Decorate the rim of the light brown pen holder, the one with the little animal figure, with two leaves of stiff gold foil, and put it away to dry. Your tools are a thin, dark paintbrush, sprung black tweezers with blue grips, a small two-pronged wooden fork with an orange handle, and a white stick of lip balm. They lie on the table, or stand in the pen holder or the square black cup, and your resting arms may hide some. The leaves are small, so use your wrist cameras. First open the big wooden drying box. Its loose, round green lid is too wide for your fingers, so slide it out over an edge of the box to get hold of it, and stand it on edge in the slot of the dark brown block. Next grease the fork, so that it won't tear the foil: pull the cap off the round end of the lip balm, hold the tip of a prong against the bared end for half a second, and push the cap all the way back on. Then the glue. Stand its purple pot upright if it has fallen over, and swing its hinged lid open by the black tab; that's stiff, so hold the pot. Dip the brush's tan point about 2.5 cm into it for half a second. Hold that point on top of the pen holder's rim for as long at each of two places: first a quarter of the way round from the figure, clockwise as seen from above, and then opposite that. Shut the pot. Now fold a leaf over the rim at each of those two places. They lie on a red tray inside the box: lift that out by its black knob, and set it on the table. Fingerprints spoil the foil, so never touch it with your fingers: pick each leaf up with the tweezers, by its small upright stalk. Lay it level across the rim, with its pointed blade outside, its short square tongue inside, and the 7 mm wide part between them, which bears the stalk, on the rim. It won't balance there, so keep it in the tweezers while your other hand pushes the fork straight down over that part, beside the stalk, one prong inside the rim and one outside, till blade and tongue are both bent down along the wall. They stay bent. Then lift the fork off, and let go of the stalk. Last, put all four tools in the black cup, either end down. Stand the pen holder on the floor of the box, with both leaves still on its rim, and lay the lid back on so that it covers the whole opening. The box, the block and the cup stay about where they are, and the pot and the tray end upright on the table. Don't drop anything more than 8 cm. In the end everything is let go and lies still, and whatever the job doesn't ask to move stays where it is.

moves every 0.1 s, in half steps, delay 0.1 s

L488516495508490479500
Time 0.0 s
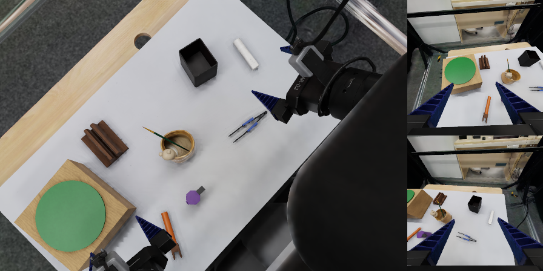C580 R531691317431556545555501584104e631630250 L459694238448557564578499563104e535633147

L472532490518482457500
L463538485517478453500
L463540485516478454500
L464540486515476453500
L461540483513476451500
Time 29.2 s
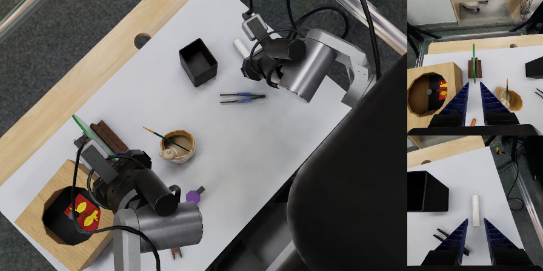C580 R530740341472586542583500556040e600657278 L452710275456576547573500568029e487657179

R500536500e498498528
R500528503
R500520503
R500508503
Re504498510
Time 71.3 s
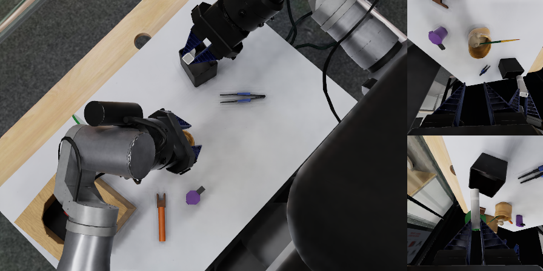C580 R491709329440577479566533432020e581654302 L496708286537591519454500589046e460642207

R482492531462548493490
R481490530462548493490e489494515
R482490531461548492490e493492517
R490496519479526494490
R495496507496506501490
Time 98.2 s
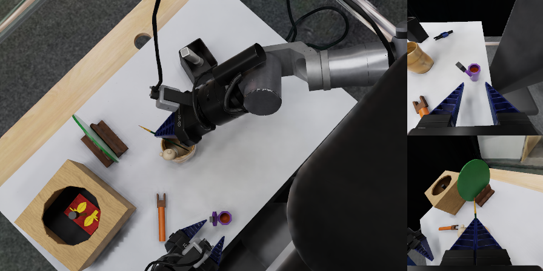C580 R473722289422558475496535594003e587651307 L507739238557554561573500432054e466640163

R493446504
R495446504
R495446504
R495446504
R496446501
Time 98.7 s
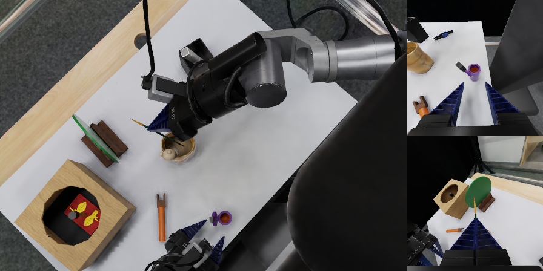C580 R471709290422557475496535594003e588650308 L507739238557554561573500432054e466640163

R497446503
R498468501
R497488503
hold
hold
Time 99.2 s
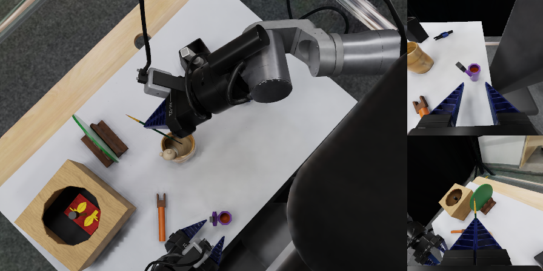C580 R470701290422557475496535594003e589649309 L507739238557554561573500432054e466640163

R539520535
R576544569
R598566587
R597562580
R597564580501504486500
R595564579500506476500
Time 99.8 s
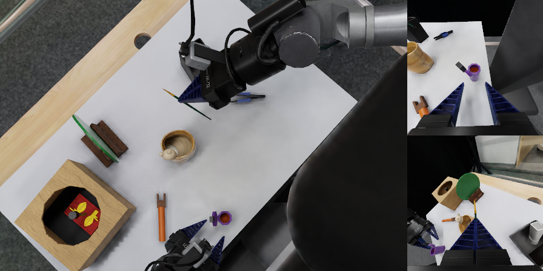C580 R489712308422558476496534594003e601640318 L507739238557554561573500432054e466640163

R589556574501510459500
R587552578504516444500
R578544568507514444500e473480529
R579548566508514442500e463496519
R577548570509518444500
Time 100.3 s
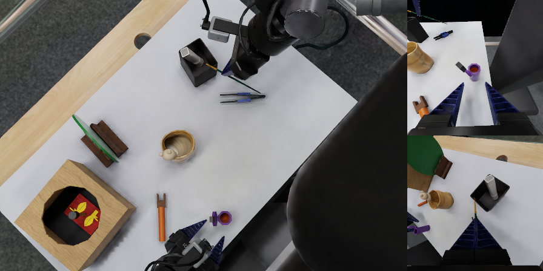C580 R513727327452587485522528593003e599633325 L507739238557554561573500432054e466640163

R576546572511520443500
R571564557511520443500
R558576551515518444500
R534566524509510468500
R511546509502504490500
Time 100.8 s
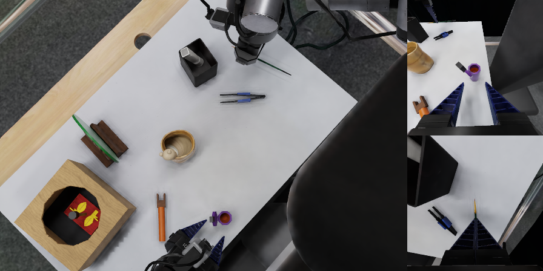C580 R530741342496600499545503589003e581636327 L507739238557554561573500432054e466640163

R505530503
R502518499
R502510499
R500504497
hold
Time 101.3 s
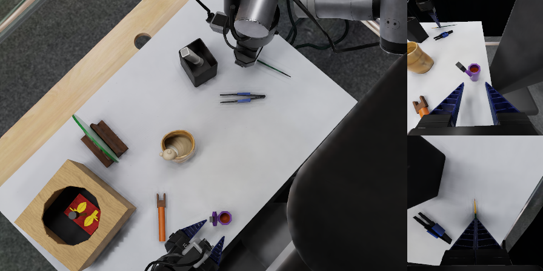C580 R531748343500600500547500588003e576639324 L507739238557554561573500432054e466640163

hold
hold
hold
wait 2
R500500500501498502522
R500500500501498502522
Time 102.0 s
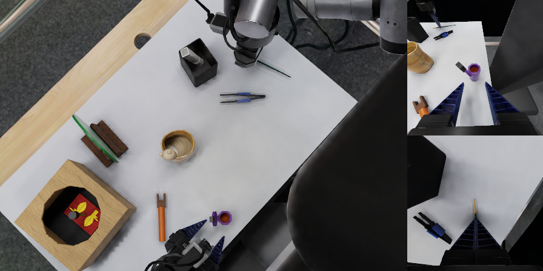C580 R531748343500600500547500588003e576639324 L507739238557554561573500432054e466640163

R504502502502500499513
R506502500
R506502500
R504502502
R504502502
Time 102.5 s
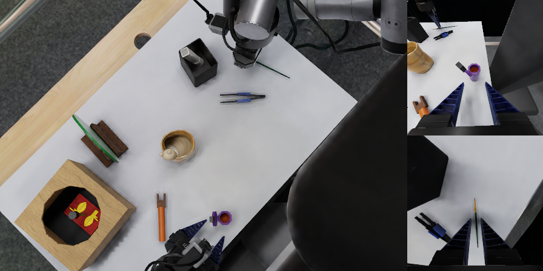C580 R530748343499600501546500589024e576638324 L507739238557554561573500432054e466640163

R504502502
hold
R503470500
R503440500
R518456493510500521500
